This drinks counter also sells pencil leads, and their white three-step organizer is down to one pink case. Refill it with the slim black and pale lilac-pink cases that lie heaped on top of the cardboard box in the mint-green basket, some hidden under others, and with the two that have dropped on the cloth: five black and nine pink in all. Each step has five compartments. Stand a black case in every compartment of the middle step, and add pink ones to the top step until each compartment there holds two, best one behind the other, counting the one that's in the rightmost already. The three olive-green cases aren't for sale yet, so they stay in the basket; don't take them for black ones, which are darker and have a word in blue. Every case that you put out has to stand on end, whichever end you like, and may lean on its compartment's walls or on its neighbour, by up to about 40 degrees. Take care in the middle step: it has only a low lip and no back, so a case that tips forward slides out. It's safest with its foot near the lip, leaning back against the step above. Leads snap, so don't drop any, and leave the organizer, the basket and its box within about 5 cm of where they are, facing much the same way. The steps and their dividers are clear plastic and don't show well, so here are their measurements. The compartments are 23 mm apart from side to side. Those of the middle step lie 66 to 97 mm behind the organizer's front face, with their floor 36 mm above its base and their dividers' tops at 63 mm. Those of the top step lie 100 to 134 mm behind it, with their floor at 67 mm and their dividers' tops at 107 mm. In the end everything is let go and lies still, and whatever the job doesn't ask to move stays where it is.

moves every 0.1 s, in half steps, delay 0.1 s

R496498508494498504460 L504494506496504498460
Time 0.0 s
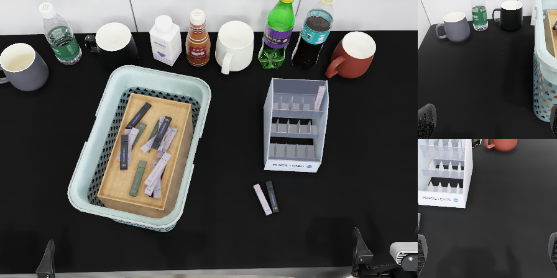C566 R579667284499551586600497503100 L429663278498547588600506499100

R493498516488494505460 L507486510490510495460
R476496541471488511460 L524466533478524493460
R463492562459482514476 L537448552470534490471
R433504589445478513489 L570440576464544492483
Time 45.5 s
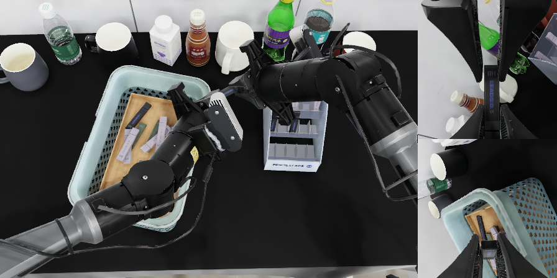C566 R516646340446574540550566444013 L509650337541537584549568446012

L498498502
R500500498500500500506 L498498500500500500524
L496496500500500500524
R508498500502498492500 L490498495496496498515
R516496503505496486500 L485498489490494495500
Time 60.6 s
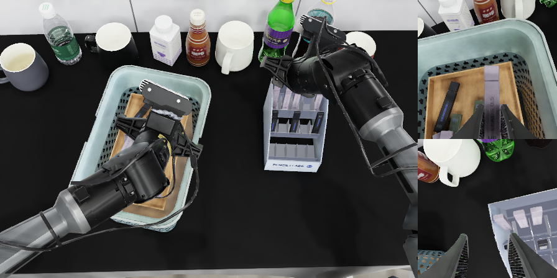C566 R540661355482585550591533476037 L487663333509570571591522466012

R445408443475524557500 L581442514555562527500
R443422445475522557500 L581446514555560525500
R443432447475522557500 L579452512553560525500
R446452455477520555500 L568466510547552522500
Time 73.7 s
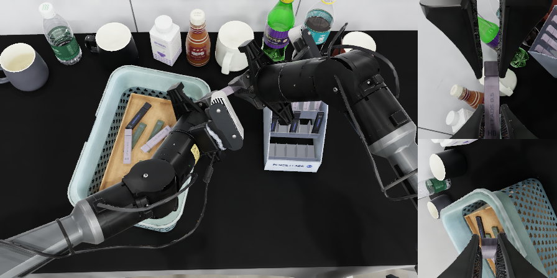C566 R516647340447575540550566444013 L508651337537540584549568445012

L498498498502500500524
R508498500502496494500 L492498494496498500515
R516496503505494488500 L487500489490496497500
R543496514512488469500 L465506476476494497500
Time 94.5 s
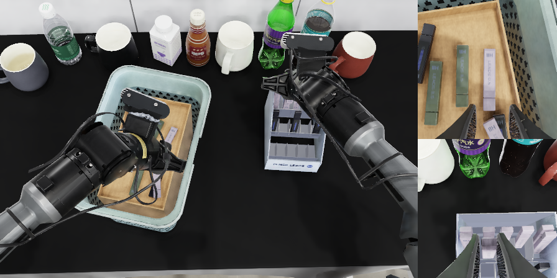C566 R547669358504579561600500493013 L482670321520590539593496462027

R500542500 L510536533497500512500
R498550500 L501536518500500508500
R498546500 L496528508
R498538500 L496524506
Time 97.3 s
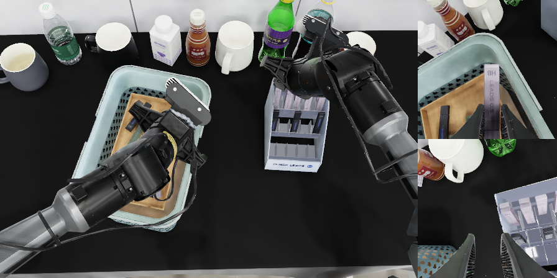C566 R538659352479585549589537473026 L494659332519570569574536443012

R433410446470526569514 L579450526561544521500
R432426452470526569500 L567466520551538519500
R440454463475524559500 L548480510535528512500
R445476471481520549500 L534488504524520507500
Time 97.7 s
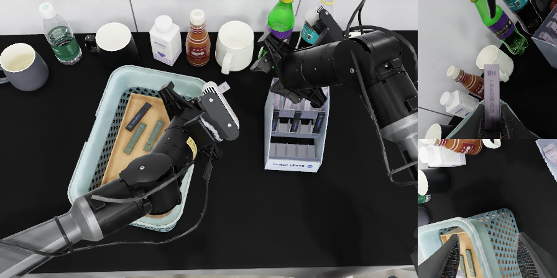C566 R527646345456580541565559453045 L505651337531546583555562445012

R451494477490512530500 L520496499512512505500
R451504481497506516500 L512500497506506502500
R457504484500502508500 L508504496
R469502488 L506506496
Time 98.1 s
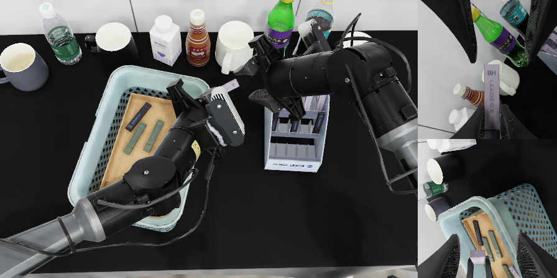C566 R519646341447576538551565444045 L507649338536540584550568446012

R484498495 L506504496
R494496498 L506506496
R500494500 L506504496
R500494500 L506504496
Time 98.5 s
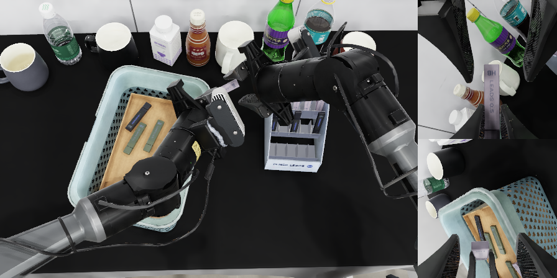C566 R516647340446575538550565443045 L508650338536540584550568446012

R500494500 L504502498
R500494500
R502494500
R502494500
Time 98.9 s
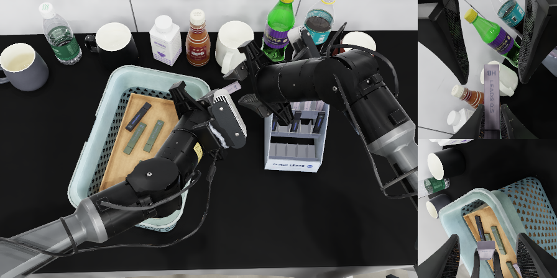C566 R516647340446575539550565443045 L508650338536540584549568446012

R500496500
hold
hold
R500498500500500500464
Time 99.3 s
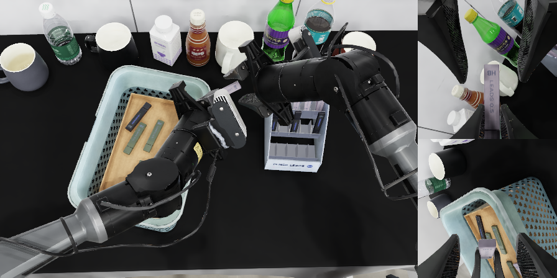C566 R516647340446575539550566444045 L508650338536540584549568446012

R500498500500500500464
R500498500500500500478
hold
hold
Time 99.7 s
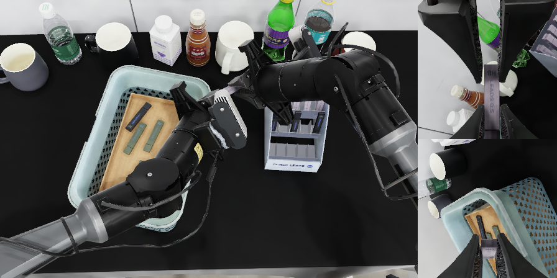C566 R516647340446574539550566444013 L508650338536540584549568446012

hold
R500500498500500500506 L498498500500500500524
L498498500500500500524
R506498500502498496500 L492500498496496496515
R512496503505496490500 L488500495490492493500
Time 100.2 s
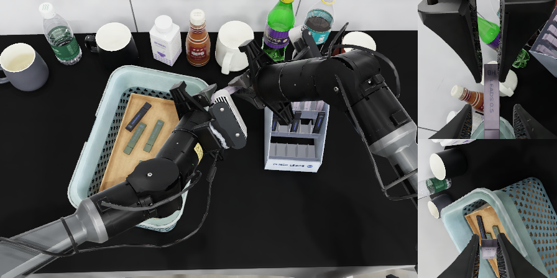C566 R516646340446575540550566444013 L509650338536540584549568446035

R530496510509490478500 L471506478477480483500
R547498516512486467500 L456506466467468474500
R573512528516480453500 L435506441456456464500
R592528539519478443500 L424510422448450457500
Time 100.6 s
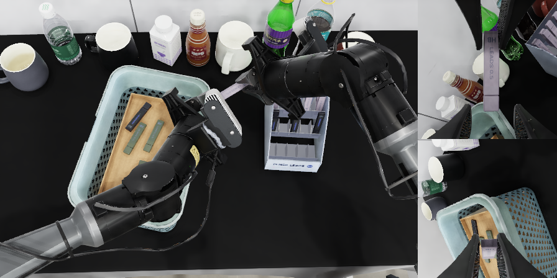C566 R520644341452578541560563451013 L505652334532547582560557444036

R606548548521474435500 L417516404442448455500
R609560552524474431500 L413524393440446455500
R605572552524472431500 L418532392440448457500
R599580551524472431500 L424536392440448459500
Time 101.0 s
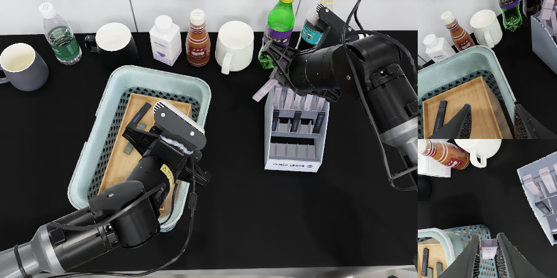C566 R537650348474584547584544468013 L492653320523564574586523454036

R582574548525474435500 L435542402440448459500
R568566546525474439500 L445544409438448459500
R544550536523478449500 L462544432446456465500
R527538527520480457500 L473542450452462469500
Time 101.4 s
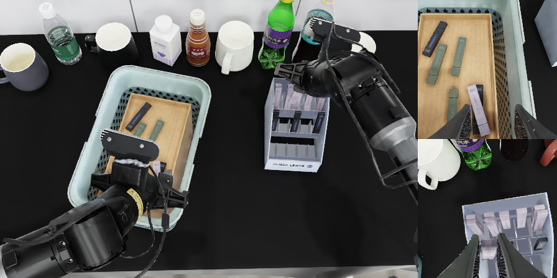C566 R550662354497584555598514485013 L483658305521579557597490479036

R511530519513488475500 L483532471465472480500
R503528516507492488500 L491524482477480487500
R499520510 L495514490486488491500
R498516506 L494508494492494496500
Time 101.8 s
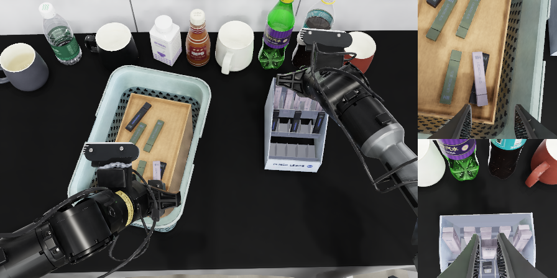C566 R553666357504579561600501492013 L480663300523586546597476497036

R498514504 L496504496
R500514504 L498502496
R500514504 L498502496
R500512502 L496502496
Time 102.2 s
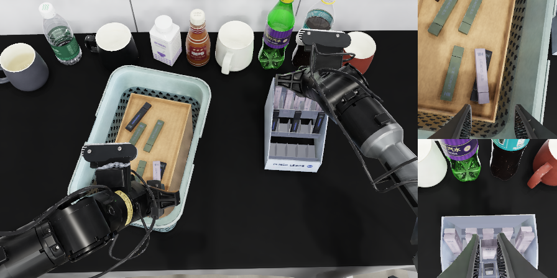C566 R552666357504579561600501493013 L480664300522587544597475499036

R500508502
hold
hold
hold
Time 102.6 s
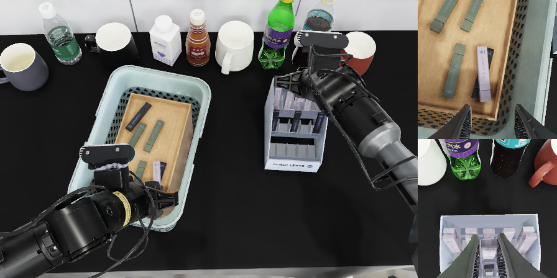C566 R552667358504579561600500493013 L480664299523587544597475500036

hold
R502506500 L501506510502498502488
R504512500 L503512520502496506488
R504516502 L504528546501492512494
R504516502500502502500 L506540568503488520500
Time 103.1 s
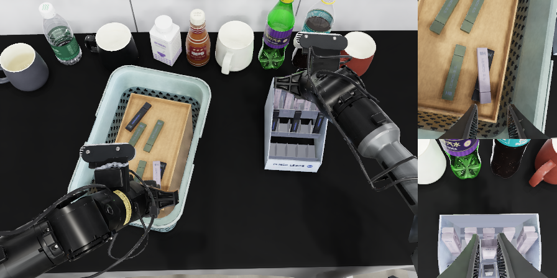C566 R552669358504579561600500494013 L480665301521587544597476501024

R504522502 L507544566505488520500
R502530500 L507544554505488518500
R502544500 L504534532505492512500
R500552500 L503526520504496506500
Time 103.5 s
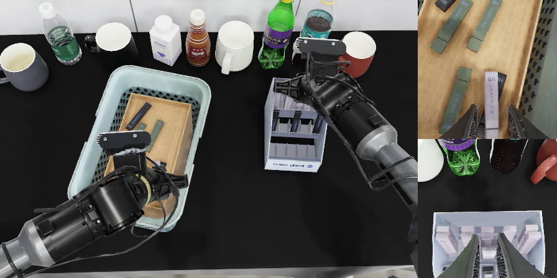C566 R553673357503580560600501494013 L480673309509589545599486507024

R500546500 L501520510
R500538500 L502520506
R500520502 L500516506
R500508502 L500510506
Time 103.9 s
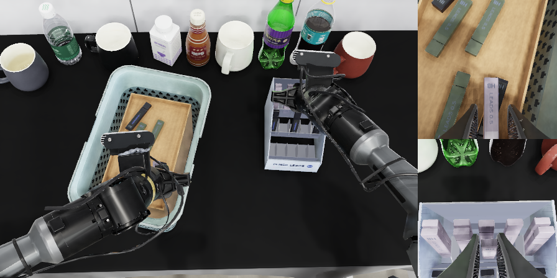C566 R553680357504580560600500493013 L481675310509588546599487508024

L500508506
L498506506
L498506504
L498506504
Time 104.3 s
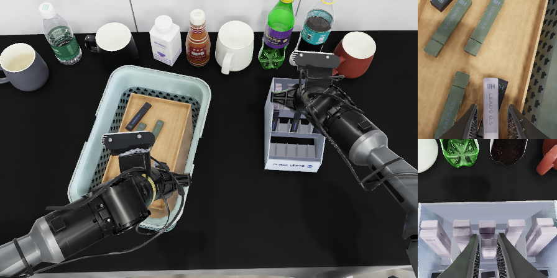C566 R553681357503579561600501493013 L481676310508588546599487508024

L500506504
L500504502
hold
hold
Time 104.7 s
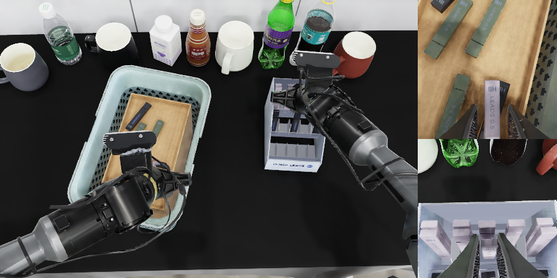C566 R553681357504579561600501493013 L480677311507588546599488508024

hold
R502500500500500498514 L500500500500500500484
R502500500500500498507 L500500500500500500484
L500500500500500500492
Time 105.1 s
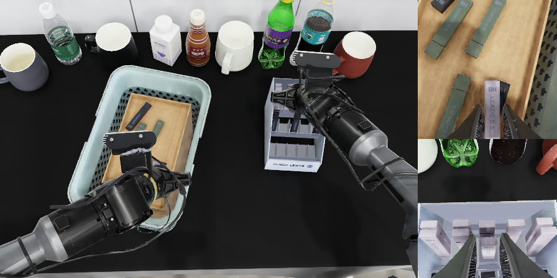C566 R553681357504579561600501493020 L480677311507588546599488508014

R500498500
R500490500 L500486500
R500482502 L500474500
R498466502496504508500 L504458506514516509505
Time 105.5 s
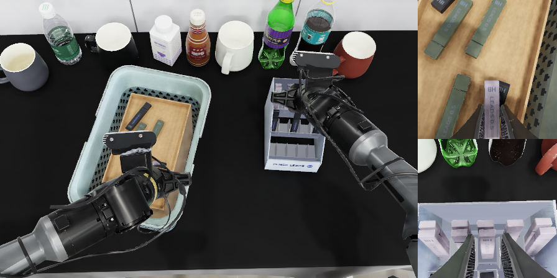C566 R553681357504579561600500493020 L481676311507588547599488508012

R494452500493508518500 L509448511525532517500
R483436487486514535500 L527436527539550526500
R469422474482518547500 L542422542549562529500
R452404461479520557500 L561416559553566529500
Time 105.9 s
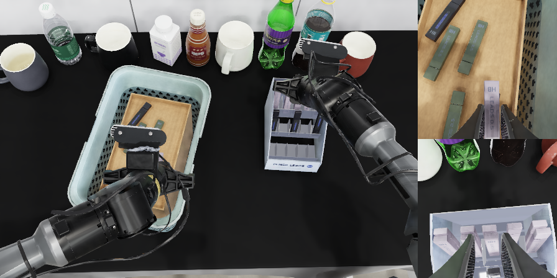C566 R552674358499582557598511486020 L482670314507582556599498490012

R438390455477520561500 L578416570555570529500
R427388450477520561525 L590422577554570531500
R419388448477522561525 L594426579554570531500
R415398445475524563514 L592434575554568531500
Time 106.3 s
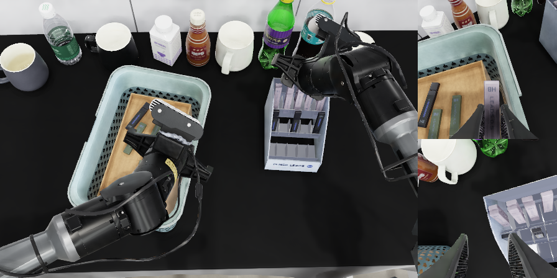C566 R544661353481585549590535473031 L492660324517568571590519460012

R411406445475522565500 L586438571552566531500
R414428451477520563500 L571448552547560526500
R420444456477520559500 L558454539543552522500
R432466464484514547500 L539464522531538516500
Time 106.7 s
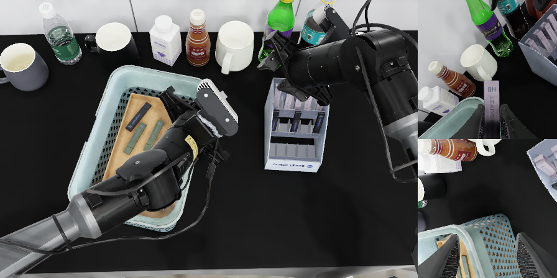C566 R530647346459581541566558452045 L507653336537552577561549438012

R439482471490510536500 L527470513524526509500
R445494477497504522500 L514476507514514503500
R449500479499502512500 L508480504508508500500
R457498482502500508500 L504484502
